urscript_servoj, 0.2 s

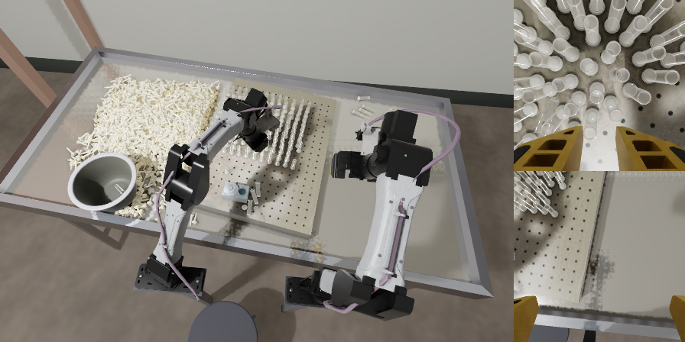R joints -12 77 98 -85 -5 -11, 272 -272 351, 45 0 -89, 1 -100 1, 94. L joints -24 130 119 -60 9 21, 466 -2 154, 24 -27 -93, -73 -68 1, 21. Camera -103 -25 958, 49 2 -87, 8 -100 2
servoj([-0.2070, 1.3478, 1.7053, -1.4778, -0.0859, -0.1943]) # right
rq_move(0) # right
servoj([-0.4180, 2.2773, 2.0780, -1.0443, 0.1554, 0.3745]) # left
rq_move(197) # left

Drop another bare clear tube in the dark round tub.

servoj([-0.4589, 2.3647, 2.2266, -1.0936, 0.1184, 0.3427]) # left
rq_move(196) # left
